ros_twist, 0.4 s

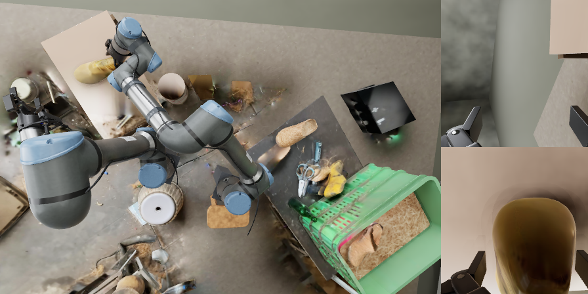R 404 581 23, -39 43 -81, -75 -66 1, 88. L 152 767 200, 71 61 -34, -21 -28 -94, 87. Camera 270 107 1090, -6 -16 -99, 35 -93 13

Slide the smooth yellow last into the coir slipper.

right_twist: {linear: {x: -0.001, y: 0.001, z: -0.009}, angular: {x: 0.00, y: 0.00, z: 0.00}}
right_gripper: {position: 0.088}
left_twist: {linear: {x: 0.000, y: 0.000, z: 0.000}, angular: {x: 0.00, y: 0.00, z: 0.00}}
left_gripper: {position: 0.088}
